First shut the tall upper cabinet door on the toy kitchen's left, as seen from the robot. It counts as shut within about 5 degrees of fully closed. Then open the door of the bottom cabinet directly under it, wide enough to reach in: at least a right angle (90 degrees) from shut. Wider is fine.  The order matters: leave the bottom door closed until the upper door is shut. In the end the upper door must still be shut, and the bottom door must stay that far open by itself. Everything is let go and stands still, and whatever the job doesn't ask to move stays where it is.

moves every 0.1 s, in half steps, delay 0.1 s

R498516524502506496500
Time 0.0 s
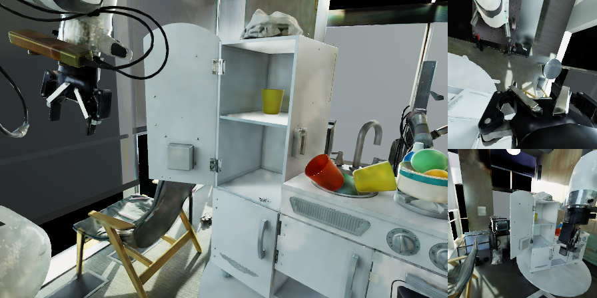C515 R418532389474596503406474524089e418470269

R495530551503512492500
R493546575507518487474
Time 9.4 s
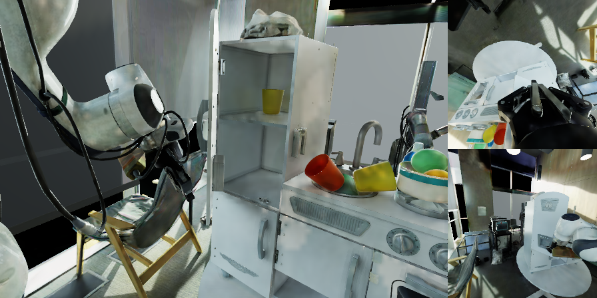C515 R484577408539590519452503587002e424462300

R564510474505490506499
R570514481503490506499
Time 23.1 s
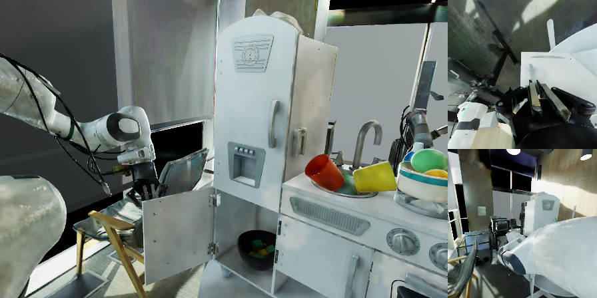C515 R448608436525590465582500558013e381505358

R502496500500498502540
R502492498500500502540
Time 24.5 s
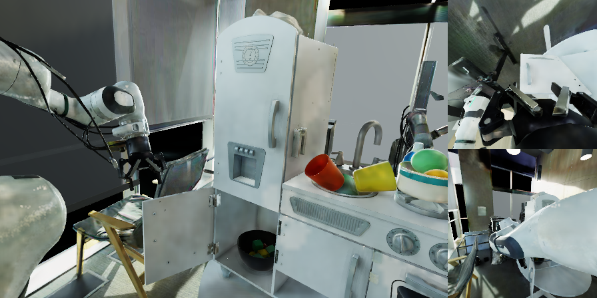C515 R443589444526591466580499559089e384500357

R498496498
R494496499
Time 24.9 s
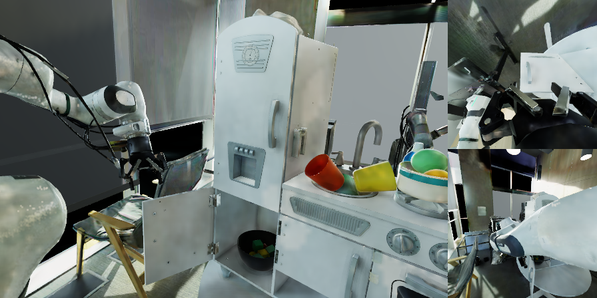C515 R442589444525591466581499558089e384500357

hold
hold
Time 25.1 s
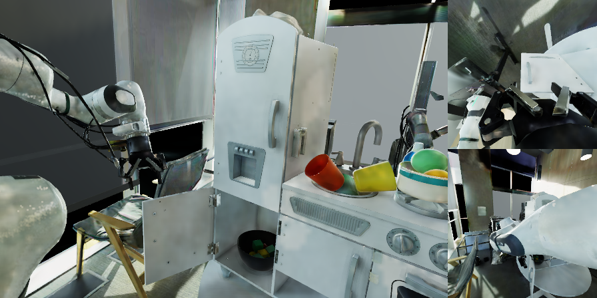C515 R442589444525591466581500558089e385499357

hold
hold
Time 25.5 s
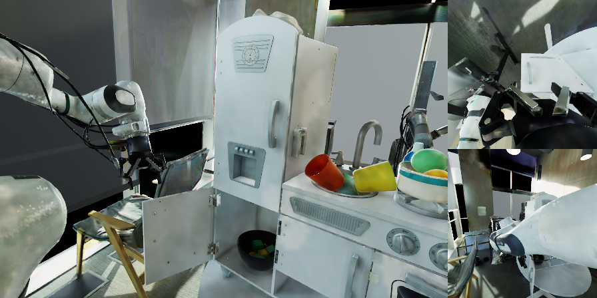C515 R442589444525591466581500558089e385499357

hold
hold
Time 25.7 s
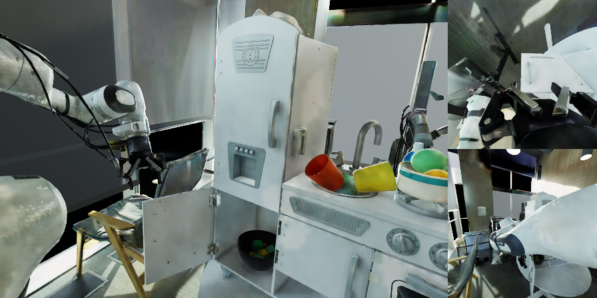C515 R442589444525591466581500558089e385499357

hold
hold
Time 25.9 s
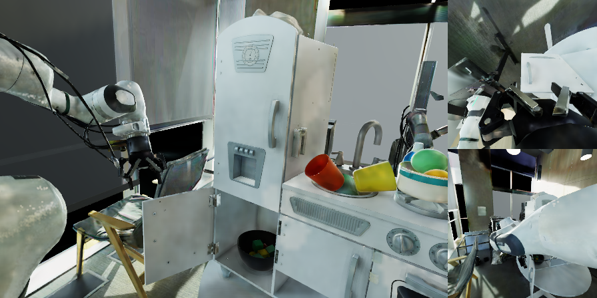C515 R442589444525591466581500558089e385499357

hold
hold
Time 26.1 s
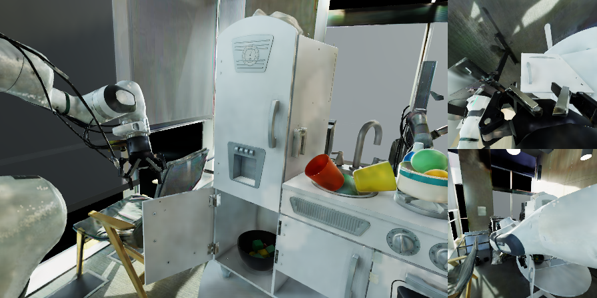C515 R442589444525591466581500558089e385499357

hold
hold
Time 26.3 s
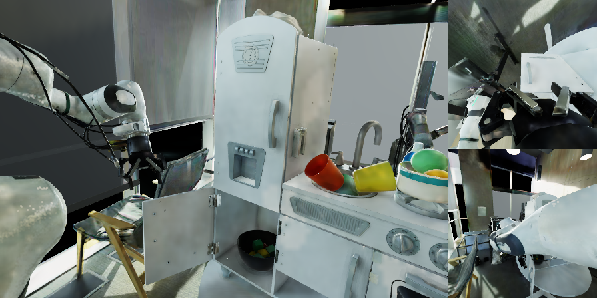C515 R442589444525591466581500558089e385499357

done
